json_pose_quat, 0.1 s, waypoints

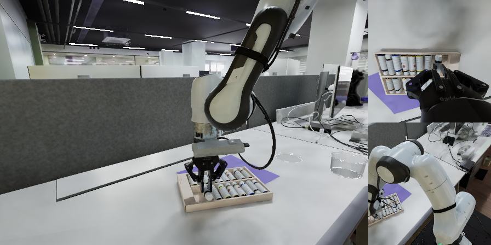R 535 159 48, -2 2 -100, 42 91 1, 22. Camera 146 504 383, 80 -55 -23, -57 -82 -3
{"arm": {"position": [0.535, 0.159, 0.048], "rotation": [0.013, -0.217, -0.976, -0.006], "gripper": 0.022}}

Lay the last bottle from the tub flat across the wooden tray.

{"arm": {"position": [0.532, 0.151, 0.036], "rotation": [0.008, -0.221, -0.975, -0.002], "gripper": 0.000}}
